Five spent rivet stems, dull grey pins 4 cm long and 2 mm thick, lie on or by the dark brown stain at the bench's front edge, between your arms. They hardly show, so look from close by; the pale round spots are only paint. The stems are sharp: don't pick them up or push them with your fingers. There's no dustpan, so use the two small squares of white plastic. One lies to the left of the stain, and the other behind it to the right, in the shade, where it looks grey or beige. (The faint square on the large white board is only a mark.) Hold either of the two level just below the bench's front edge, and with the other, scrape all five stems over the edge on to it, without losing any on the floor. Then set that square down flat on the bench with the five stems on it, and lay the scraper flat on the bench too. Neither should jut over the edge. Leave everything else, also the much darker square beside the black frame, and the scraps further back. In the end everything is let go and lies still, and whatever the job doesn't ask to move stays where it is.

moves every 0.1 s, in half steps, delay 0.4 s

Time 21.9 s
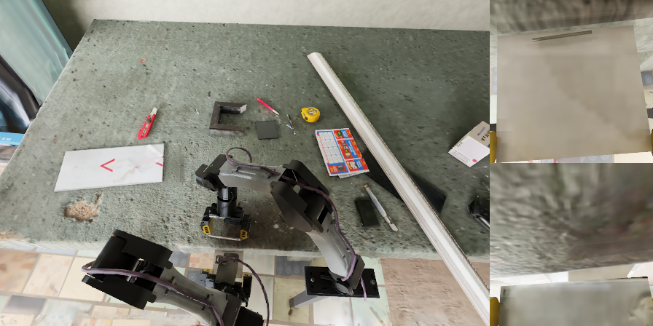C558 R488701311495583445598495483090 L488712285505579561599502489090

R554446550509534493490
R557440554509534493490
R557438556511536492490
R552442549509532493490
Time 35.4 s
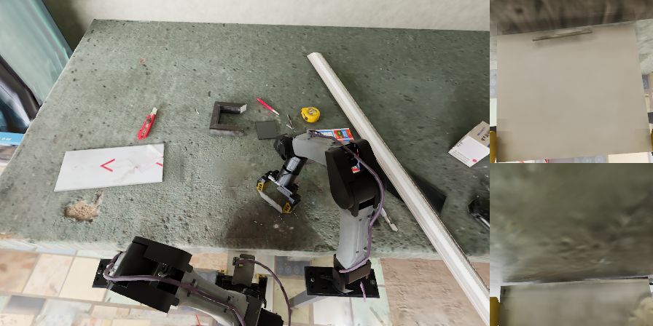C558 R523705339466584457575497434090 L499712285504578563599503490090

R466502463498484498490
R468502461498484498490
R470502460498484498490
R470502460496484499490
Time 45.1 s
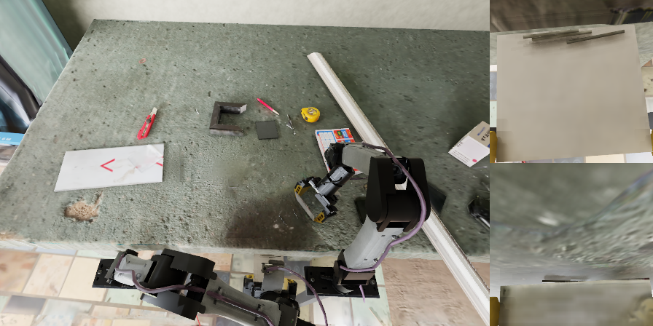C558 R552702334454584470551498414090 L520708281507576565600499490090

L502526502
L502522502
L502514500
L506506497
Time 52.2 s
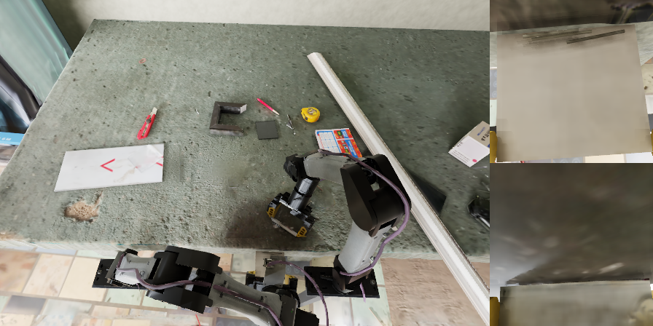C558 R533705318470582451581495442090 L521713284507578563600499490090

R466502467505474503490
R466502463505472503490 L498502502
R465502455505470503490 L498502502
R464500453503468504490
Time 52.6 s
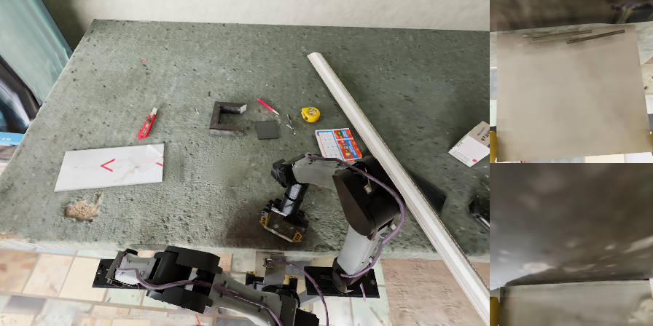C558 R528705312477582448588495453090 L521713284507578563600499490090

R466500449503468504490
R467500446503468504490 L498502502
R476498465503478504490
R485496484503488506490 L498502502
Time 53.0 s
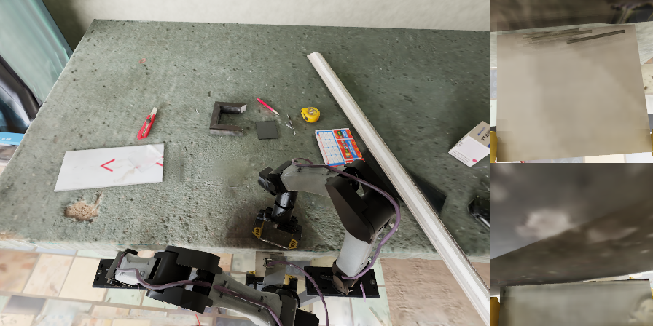C558 R523705304486582445595495469090 L521713284507578563600499490090

R499480508499494504490 L509500505
R509468529 L511500504499496494490
R518454550500510502490 L510500502499496494490
R525446567506526499490 L510500502499496494490
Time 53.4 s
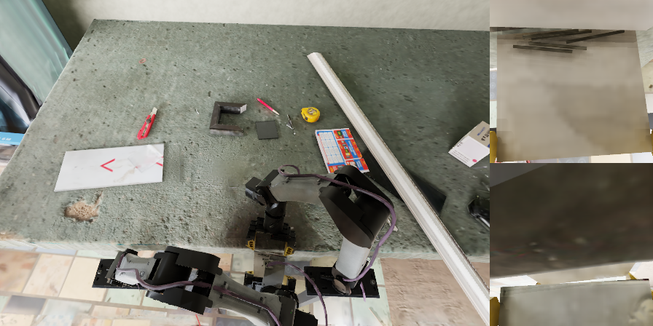C558 R520705299493583445598496481090 L519713284505577563599502489090

R522458547506522497490 L510500502
R521450545508526499490 L510500502
R520440552510532498490 L510500502
R513444545510526500490 L510500502
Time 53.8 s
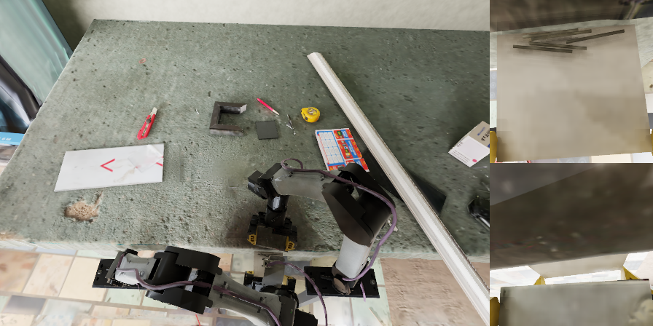C558 R522701305490583445597496475090 L519713284505578563599502489090

R517442556512532498490 L510498500
R521440555512536496490 L510500500
R515448546510530498490 L510498500
R520442553512534498490 L510498500
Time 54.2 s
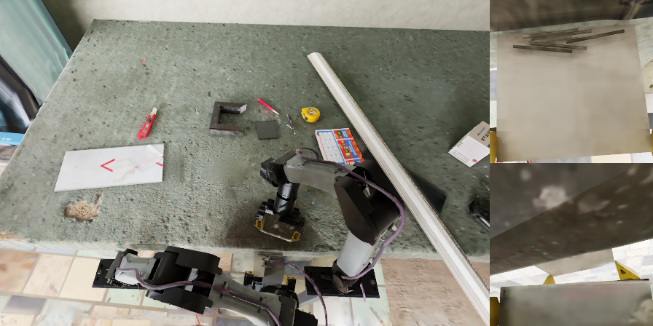C558 R527696313483584449591494460090 L519713284505578563599502489090

R521440557512536496490 L510498500
R516446548512530498490 L510498500
R520442553514534498490 L510500500
R525438555512538496490 L510500500
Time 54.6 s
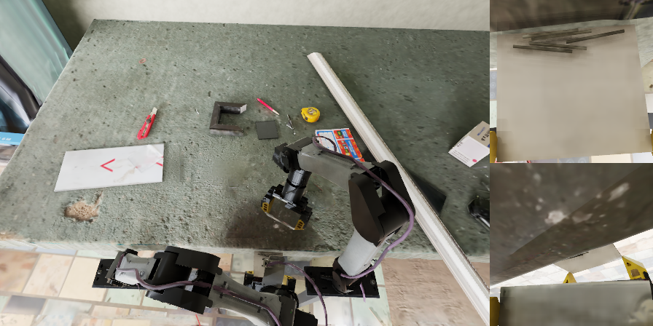C558 R530690320477586455583493445090 L519713284505578563599502489090

R518444548512532496490 L510498500
R520444552514532496490 L510498498
R519448546512530496490 L510498498
R518446548512532498490 L510498498
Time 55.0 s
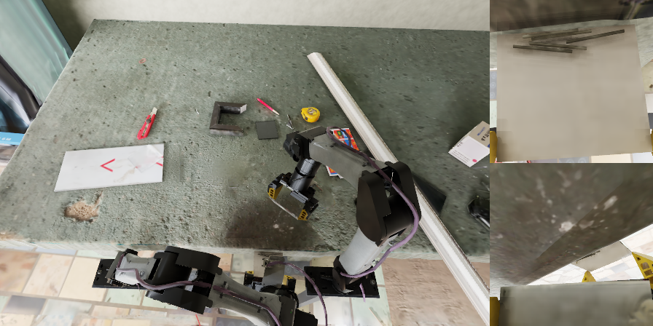C558 R533684328472588461572492431090 L519713284505578563599502489090

R514456536512524498490 L510498498
R511464529510520498490 L510498498
R508466525510516498490 L510498498
R507464529510516500490 L510498498
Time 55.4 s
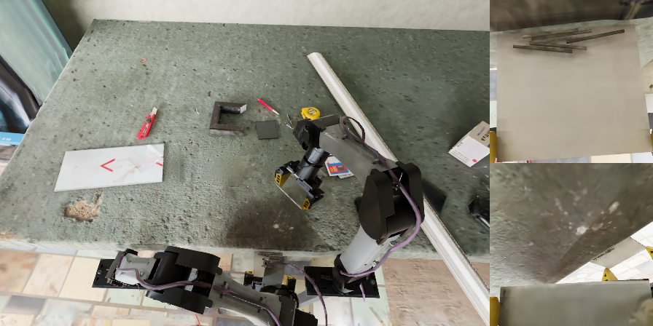C558 R537678336469590469559493420090 L519713284505578563599502489090

R507464531512516500490 L510498498
R506468527510514498490 L510498498
R506472523508512499490 L510498498
R506474523508512499490 L510498498
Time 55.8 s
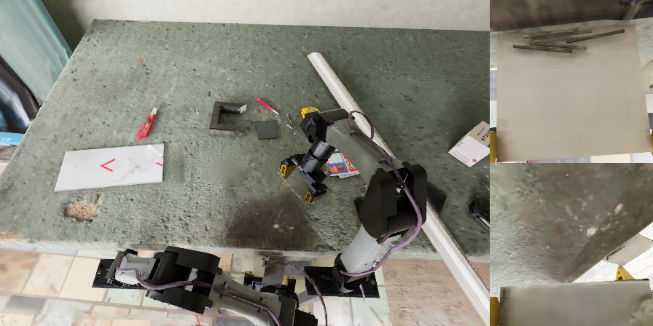C558 R539676339468591473552493415090 L519713284505578563599502489090

R506476523508512501490 L510498498
R503480522508510501490 L510500498
R501482518508506501490 L510500498
R498484514508502501490 L510498498
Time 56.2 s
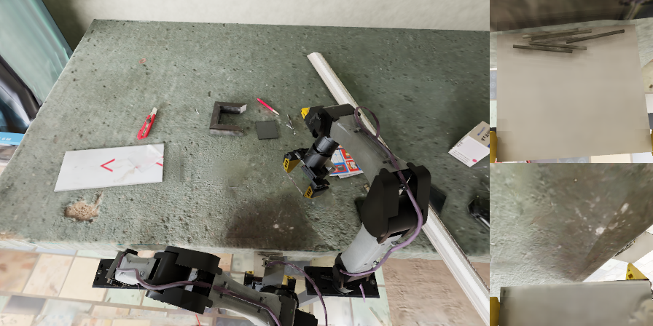C558 R540673342467591477547494412090 L519713284505578563599502489090

R498486514508502501490 L510498498
R498488512508502501490 L510498498
R498488512508502501490 L510498498
R498488512506500501490 L510498498
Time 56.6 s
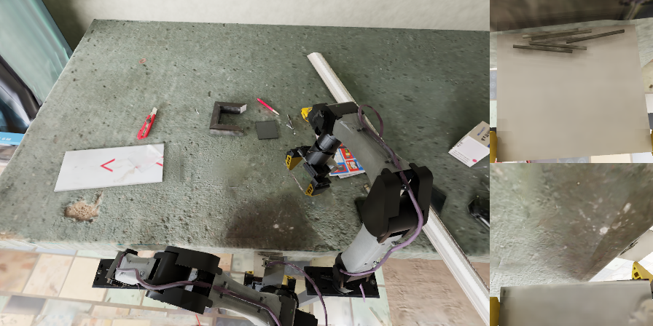C558 R541672343466592478543494410090 L519713284505578563599502489090

R498490510506500501490 L510498498
R499494506 L510500498
L510498498
L510498498
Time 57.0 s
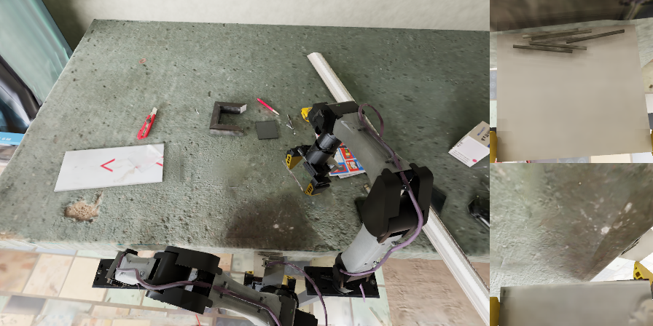C558 R541671344466592480542496409090 L519713284505578563599502489090

L510498498
R504514516511490492490 L510498496
R509528529522482482490 L510498496
R513540543531474475490 L511500494
R514548548536468472490 L511500494
R514552552538464470490 L509500493
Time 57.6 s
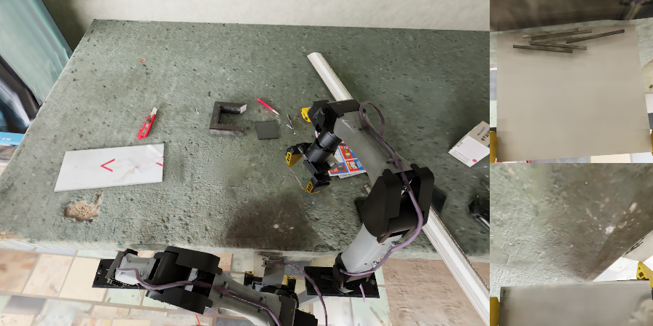C558 R541670345467593482542497409090 L519713284505578563599502489090

R515550556540462470490 L509502491
R515548560540462470490 L509502491
R514546563542460469490 L510502488
R514546565542460469490 L510504486
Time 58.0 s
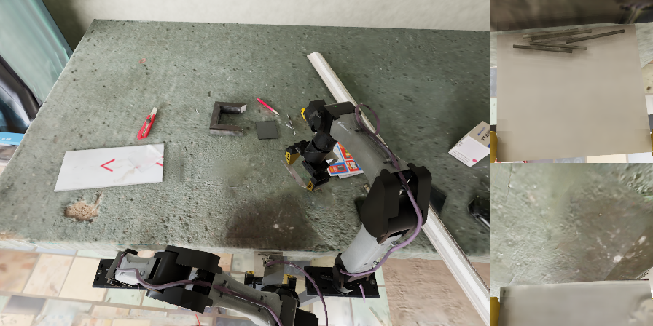C558 R543675350478597490550503413090 L520713285505578563600500492090

R514544567543460467490 L512506486
R513540569546462469490 L513508482
R511538571546462469490 L513508478
R511534573548462468490 L513502470500504498490
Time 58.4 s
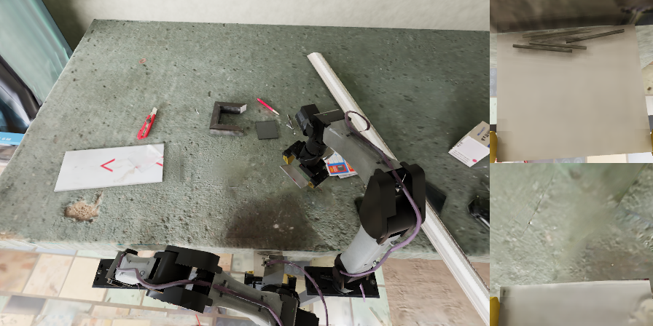C558 R545683356492600504564508424090 L519712285505578563600501492090

R510528577550462468490 L512496460500506500490
R508526580550460468490 L512480460
R506522580552460468490 L511470464
R505522582552462468490 L510470476495504497490
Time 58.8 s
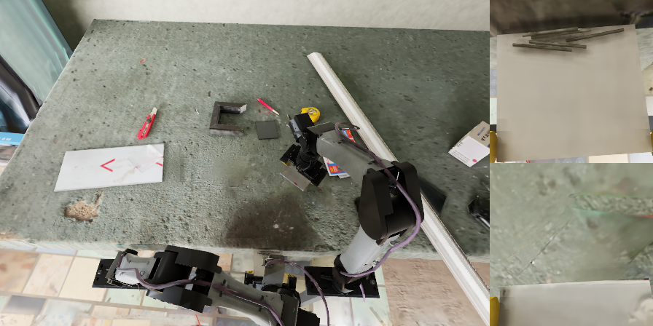C558 R549692363506598521579508439090 L519711285503578563600502492090

R505522582552462468490 L511466490495504495490
R502518581548464470490 L515478518493504493490
R500518575544468473490 L521484541492504489490
R498512563537474478490 L523494541492504489490
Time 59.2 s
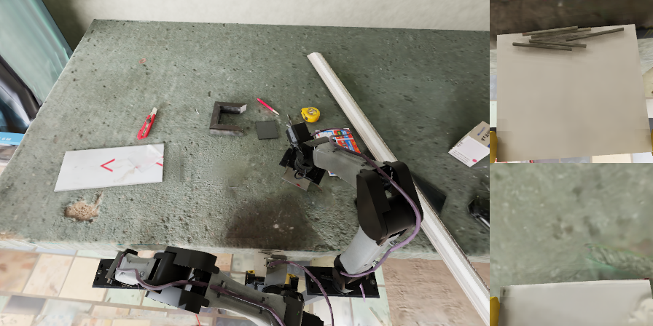C558 R552699370514591539589505455090 L519706284501576565600505492090

R496506549528484486490 L527506544492508489490
R496502539523490490490 L533512541490510487490
R496502529517494493490 L533510529490512485490
R497510519511496494490 L538506539491510483490
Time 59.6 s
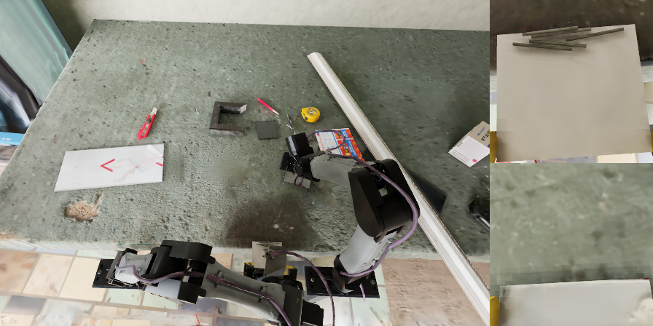C558 R553705376517582555595500470090 L517702293498576565600507495090

R498516514509498495490 L543504540491512481490
R500518512508498497490 L543504532491512483490
R500514510508498497490 L543504528491512483490
R498506510508498497490 L545504517493512481490
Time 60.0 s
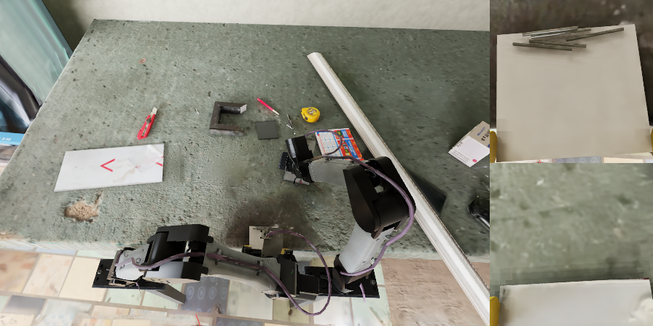C558 R553705380517578561596500473090 L516704304496576564599509495090

R498504510508498497490 L544504509493512481490
R499504508506498497490 L543504505493510481490
R499504508506498497490 L545502501493510481490
R499504506 L543500493491510481490
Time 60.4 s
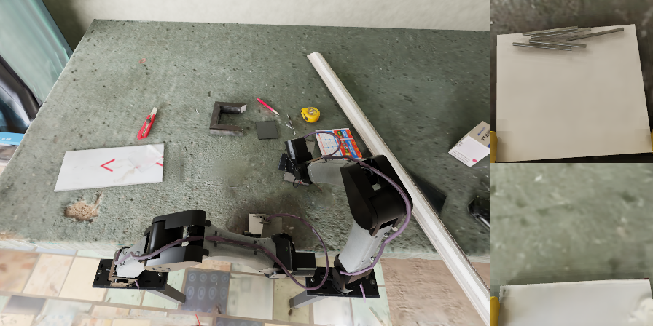C558 R553707380517577561596500473090 L516705313496577564599510495090

R499504504 L542506485489510481490
L542510481485508482490
R498504500 L541512477485508480490
R498504498 L540516473483508480490
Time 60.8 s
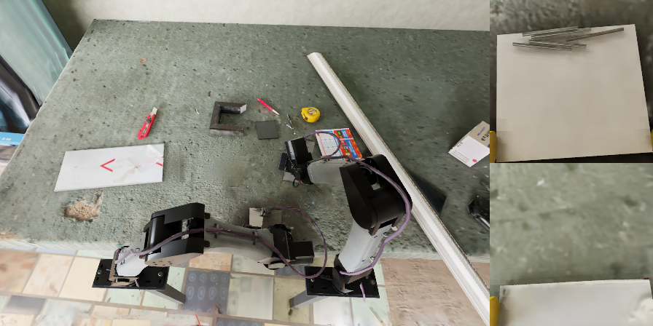C558 R553707381517576563597500474090 L517706319496577564599510494090

R498504498 L540520471481508481490
R498504498 L540520470483508482490
R498504498 L540518470483508482490
R498504498 L537518468485508484490
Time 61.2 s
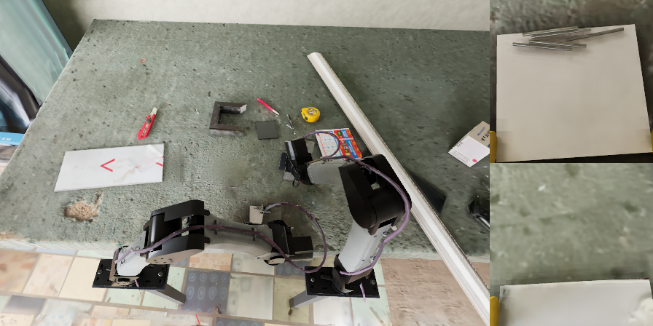C558 R553707382518575564597499474090 L517706320497578563599509494090

R498504498 L537518468485508484490
R498504498 L537518468485508484490
L537518468485508484490
R498504498 L534518470486508486490
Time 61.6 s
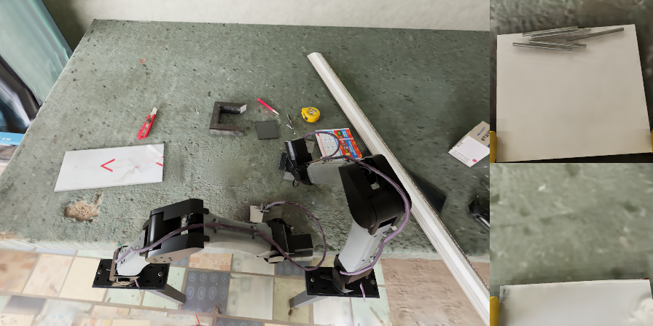C558 R553707382518575564597499474090 L517706320498579561600508494090

L532516471488508488490
L526516474488506490490
L519514479491504493490
L512512484493504497490
L504510489
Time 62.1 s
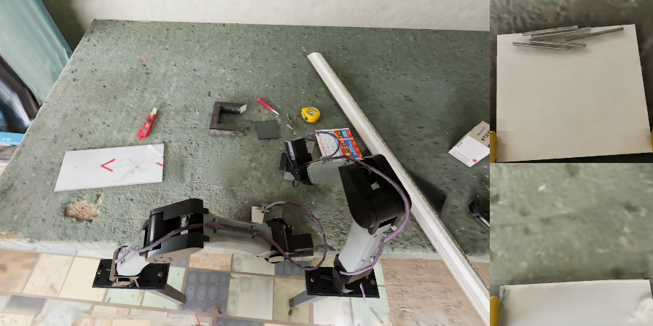C558 R553707382518575564597499474090 L519707320501580560600504493090

L501510492
L501508492
R497482494 L501508492
R495460493 L501508492
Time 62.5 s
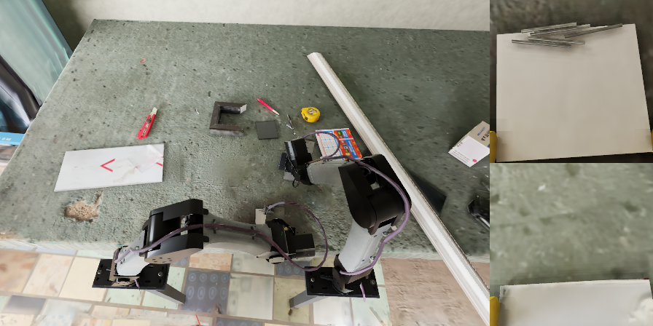C558 R553707382518575564597499474090 L522707318504582557600500492090

R482452476482498503490 L501508494
R472442462466496503490 L501508494
R460442452453494507490 L499508494
R454452438441494511490 L499508494
R455468422431494513490 L499508494
R457482407423494512490 L499508494
R460498397417494511490 L499508494
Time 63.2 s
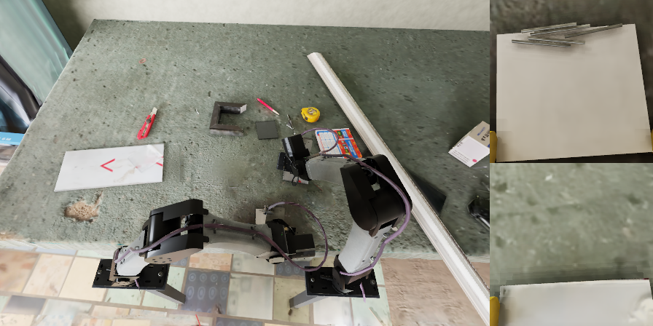C558 R549703380517581555597496477090 L522707318505582557600500491090

R462500388412494510490 L499508494
R460492389414494509490 L499508494
R461480391414494509490 L499508494
R459474391416494509490 L499508494
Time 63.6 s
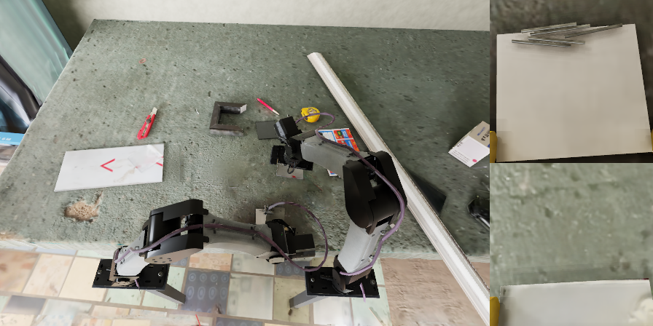C558 R541698375510594532598495482090 L522707318505582558600500491090

R460470387414494509490 L499508494
R461466383412494510490 L499508494
R463462382412492510490 L499508494
R468460386414492509490 L499508494
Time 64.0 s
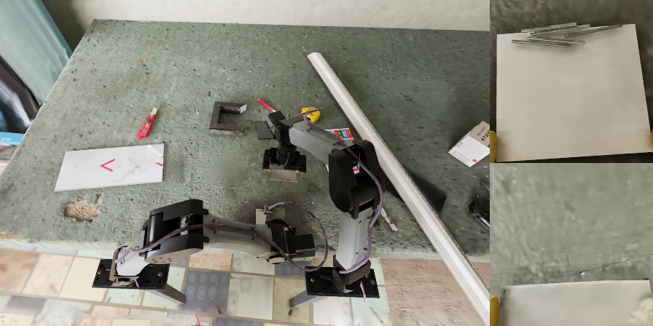C558 R534699367505600498599495488090 L522707318505582558600500491090

R473466381427496513490 L499508494
R485464401445498511490 L499508494
R493458426460502506490 L499508494
R500460447472502502490 L499508494
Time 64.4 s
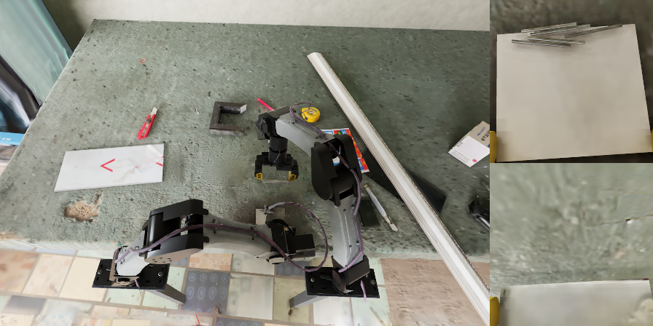C558 R527701357502594466600496495090 L522707318505582558600500491090

R503464457476502500490 L499508494
R504466459478502499490 L499508494
R504466461480502499490 L499508494
R505468465482502499490 L499508494
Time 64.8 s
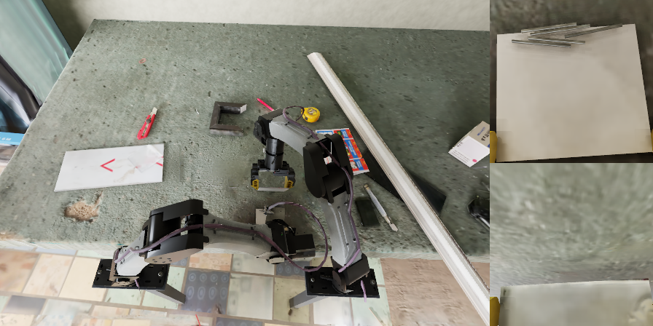C558 R524700350499588453600499497090 L522707318505582558600500491090

R508472470483502497490 L499508494
R508474474485502496490 L499508494
R510476476487500494490 L499508494
R512476476489500494490 L497508496
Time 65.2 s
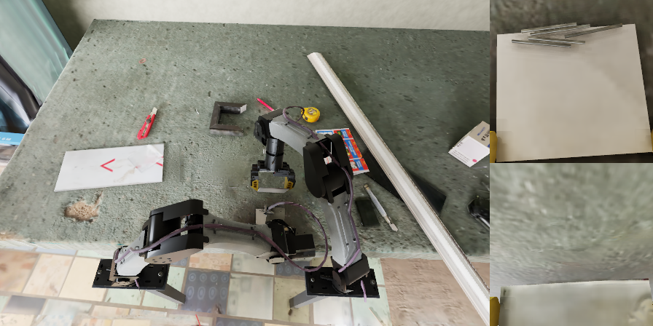C558 R524699349497586450600501496090 L522707318505582558600500491090

R514478475489500494490 L497508496
R514478475487500492490 L499508494
R514478475487500492490 L497508494
R514478474487500492490 L497508496
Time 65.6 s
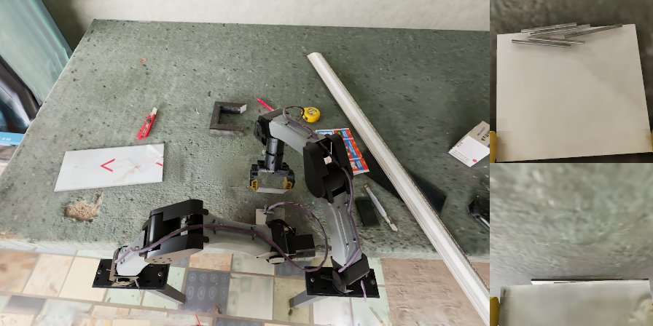C558 R523699348495586449600503495090 L522707318505582558600500491090

R516480473487500492490 L497508496
R516480473487500492490 L497508494
R516480473487500492490 L497508494
R516480473487500492490 L497508494
R516480473487500492490 L497508496
R516480473487500492490 L497508496
R516480473487500492490 L497508494
R516480473487500492490 L499508494
R516480473487500492490 L497508496
R516480473487500492490 L497508496
R516482473487500492490 L497508494
R516484473487500492490 L497508494
R516484473485500492490 L497508496
R516486473485500492490 L497508496
R516486473485500492490 L497508496
R516492457480500489490 L497508494
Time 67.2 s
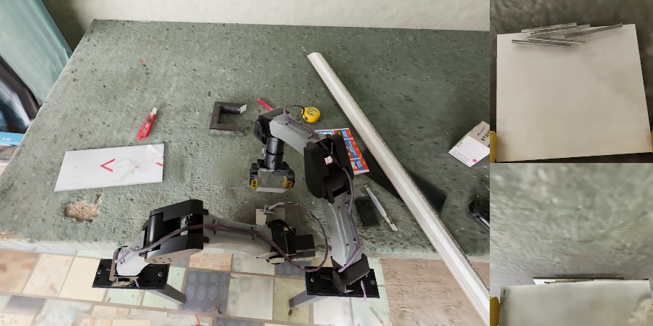C558 R523698349495586450600503495090 L522707318505582558600500491090

R515498443478500487490 L497508494
R516504433474500486490 L497508496
R512504435475500486490 L497508496
R508502446478502489490 L497508494
R508496458482502491490 L497508494
R506496463485504492490 L497508496
R505494465485504492490 L497508496
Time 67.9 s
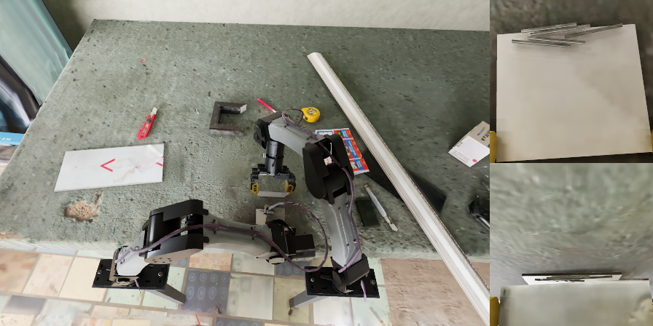C558 R524700343499583445600499497090 L522707318505582558600500491090

R504498461485504492490 L497508494
R502498461485504492490 L499508494
R502500461485504494490 L497508496
R501498467487504496490 L497508496
